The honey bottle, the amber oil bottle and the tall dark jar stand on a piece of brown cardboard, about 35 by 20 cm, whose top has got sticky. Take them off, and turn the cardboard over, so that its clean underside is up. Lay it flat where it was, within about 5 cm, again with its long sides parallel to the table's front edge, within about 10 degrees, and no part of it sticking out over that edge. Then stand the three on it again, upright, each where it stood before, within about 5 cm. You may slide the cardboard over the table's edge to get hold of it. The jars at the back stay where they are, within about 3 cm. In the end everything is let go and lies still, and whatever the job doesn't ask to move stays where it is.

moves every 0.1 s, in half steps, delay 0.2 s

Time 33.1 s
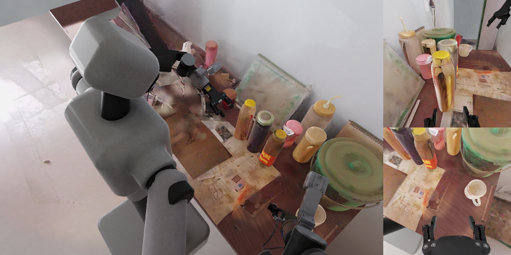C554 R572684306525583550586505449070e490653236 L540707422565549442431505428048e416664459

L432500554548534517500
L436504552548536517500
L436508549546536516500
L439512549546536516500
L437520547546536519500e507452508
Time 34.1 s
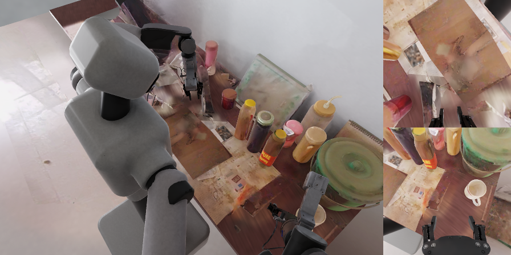C554 R572684306525583550586505449070e490653236 L504717449510599487400510499030e417643464

L474546517522518507500e512478501
L483550512513512500500
L488552509508508499500
L492554504507506501500
L496540499e517492501
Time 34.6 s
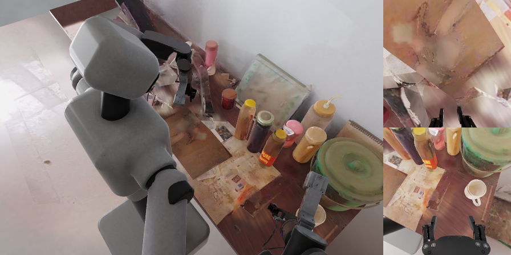C554 R572684306525583550586505449070e490653236 L497727455502600509402501518030e418639465

L498524496e517482501
L501510506
L502508504
L502504501
L502504501
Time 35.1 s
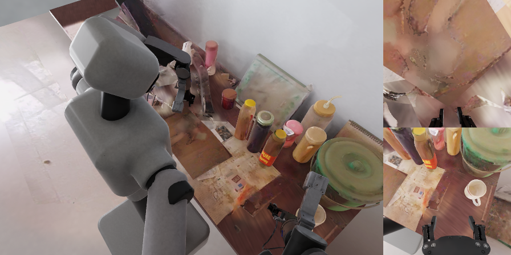C554 R572684306525583550586505449070e490653236 L496736455502599512402500521030e421639465

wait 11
L501506493
L497506485500498500500
L492506471500496500500
L488508457
L476508446498496503500e510484500
L500500500500500500500
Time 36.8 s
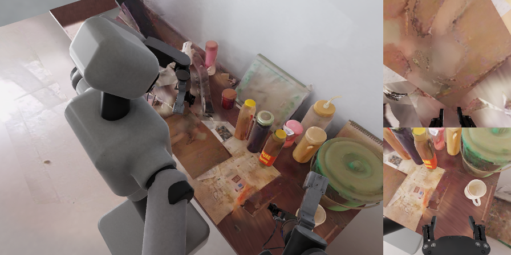C554 R572684306525583550586505449070e490653236 L496736454503599513402501518030e421639465

L500500500500500500500
L498508496
L501504498
L503500502
hold
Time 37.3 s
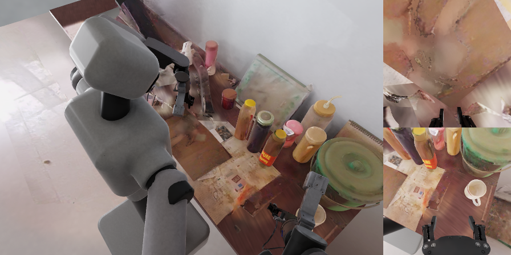C554 R572684306525583550586505449070e490653236 L495736452503599513401501515030e421638465

hold
L499502489
L495502478499502502500
L487502462498502503500
L481502457498498503500e507486501
L477502451499496502500e507482501
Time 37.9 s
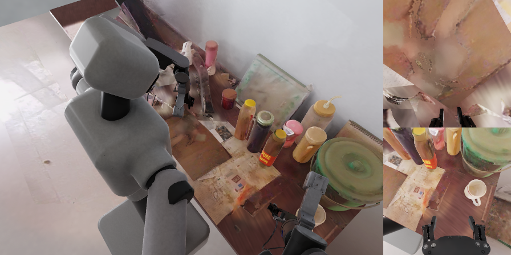C554 R572684306525583550586505449070e490653236 L495736450503599513401501515030e421638465

L473502451499496502500
L500500500500500500500
L500500500500500500500
L503496512505490497500
L511498531505492497500
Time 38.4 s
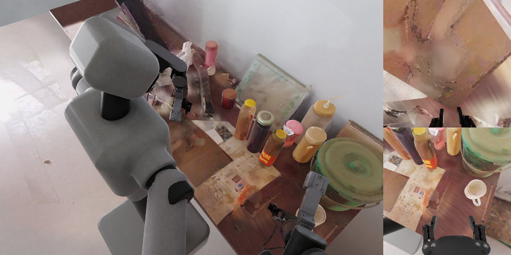C554 R572684306525583550586505449070e490653236 L492736442502599511401500515030e421638465

L508498522
L504498508
L503498502
L503498502
L503498502
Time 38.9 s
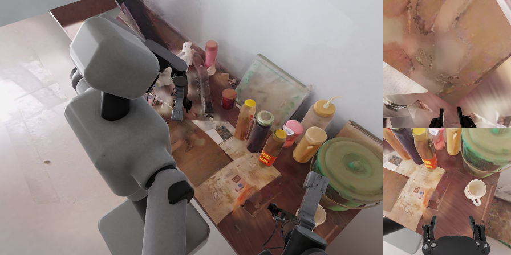C554 R572684306525583550586505449070e490653236 L492736445502599513401501511030e421638465

L498498493499500502500
L491498485
L490500480
L492500478499500502500e513482500
L490502477e516478500
L492498481
L489498479500498500500
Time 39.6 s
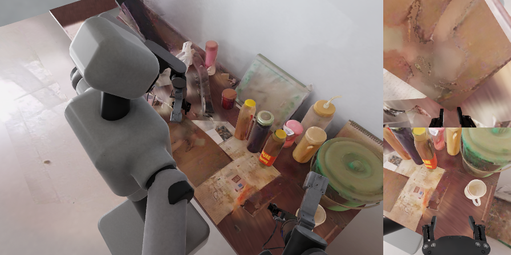C554 R572684306525583550586505449070e490653236 L491736442501599512401500510030e422637465

L487500477
L487502477499498502500e513484500
L487502477e516482500
L487500477502500501500
L487502477502498501500
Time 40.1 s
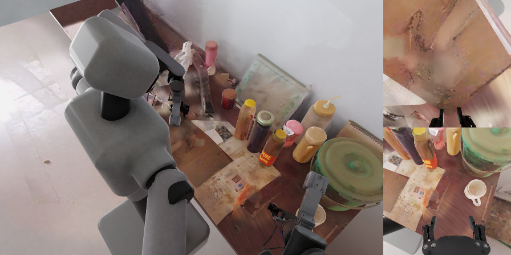C554 R572684306525583550586505449070e490653236 L489736437501599512400500508030e424634465

L490502477
L490502474499498502500
L491502473e517488498
L493500474500498500500e520486498
L490500477
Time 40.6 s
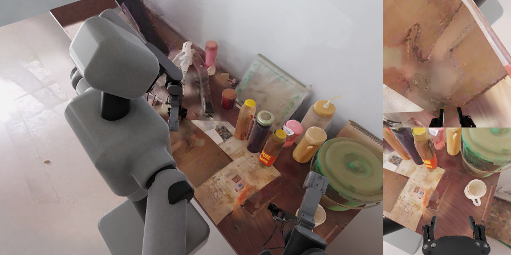C554 R572684306525583550586505449070e490653236 L487736432500599512400500505030e426633465

L491502475499500502500
L494502475499498502500
L495500473
L495500471498498499500
L495502473
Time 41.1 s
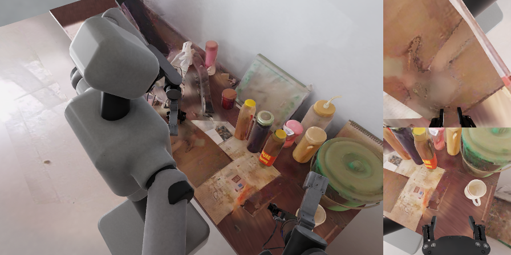C554 R572684306525583550586505449070e490653236 L485736426500599513400499503030e430632464

L495502473e522496497
L497500472499498502500e528494497
L495502473
L499502476
L498500473500498500500
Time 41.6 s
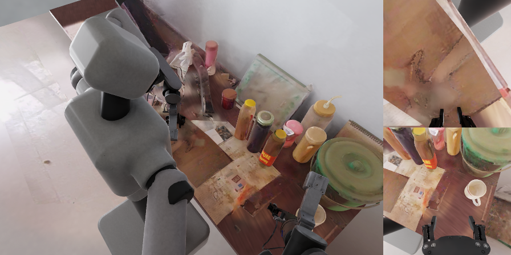C554 R572684306525583550586505449070e490653236 L484736421500599512400500501030e433632464

L497500472
L496502482
L499502492
hold
L498500496
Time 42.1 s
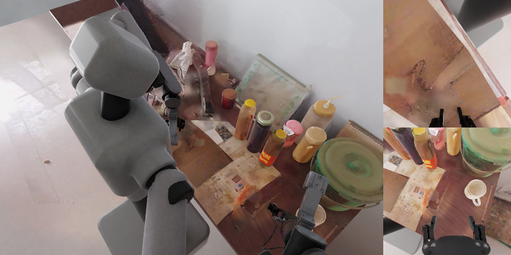C554 R572684306525583550586505449070e490653236 L484736416500599512400500499030e437633463

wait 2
L499482504
L501464511500504500500
L516468554501508498500
L523482590501508498500
L524492615501504498500
L522496617501506498500
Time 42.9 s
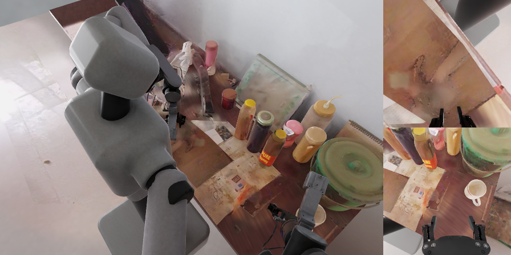C554 R572684306525583550586505449070e490653236 L486731421500599511400499505030e433629463

L517508595
L511518567503500500500
L504522534
L499524514
L496520505
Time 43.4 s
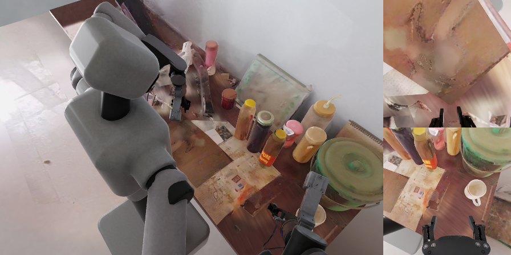C554 R572684306525583550586505449070e490653236 L490733442501599512401500510030e424627464

L498516503
L499508502
hold
hold
hold
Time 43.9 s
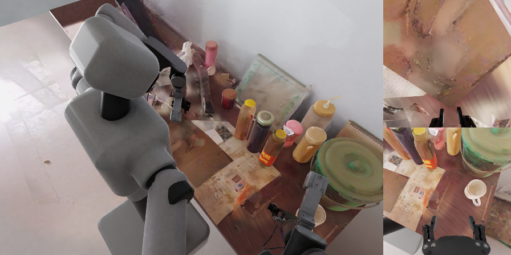C554 R572684306525583550586505449070e490653236 L490736443501599512400500510030e425628464

L499500492
L500500484
L497500478500498500500
L497500475
L494500472
L491500473498498499500
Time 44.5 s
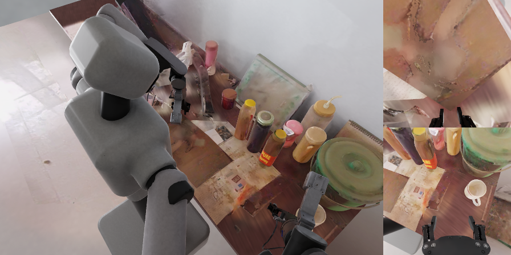C554 R572684306525583550586505449070e490653236 L490736441501599513400500508030e426629464

L488500473
L488500473
L490502474499498502500
L490502474
L489500471499498502500
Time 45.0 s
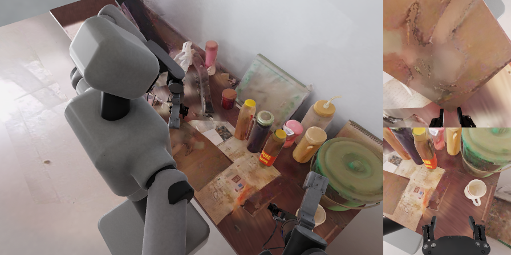C554 R572684306525583550586505449070e490653236 L488736435501599513400500507030e427629464

L488500470
L492500471498498499500
L492500471
L492500471499498502500
L492502471
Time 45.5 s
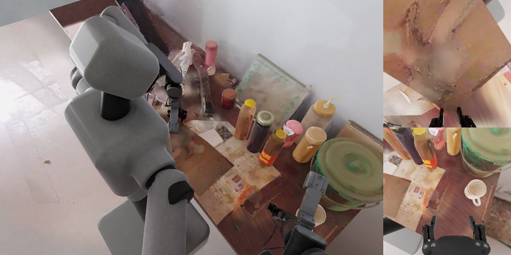C554 R572684306525583550586505449070e490653236 L486736429501599513400500504030e429630464

L495502471
L495500471500498500500
L494500469
L494500469
L495500471497498500500
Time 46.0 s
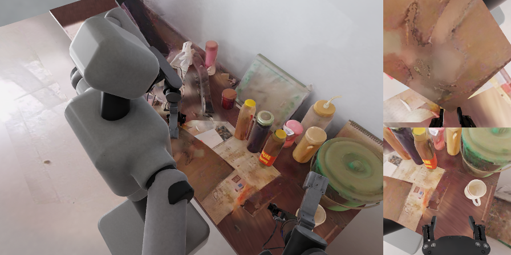C554 R572684306525583550586505449070e490653236 L485736423500599513400500502030e433632464

L495502471
L497500472
L495500471499498502500
L498500480
L497500490
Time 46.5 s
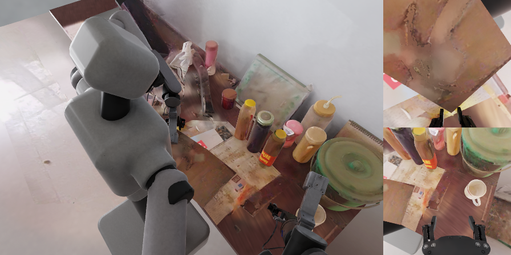C554 R572684306525583550586505449070e490653236 L484736417500599513400500499030e436634463

hold
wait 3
L500492503492502491500
L502484504484504485500
L499472512473502473500
L497464513463504463500
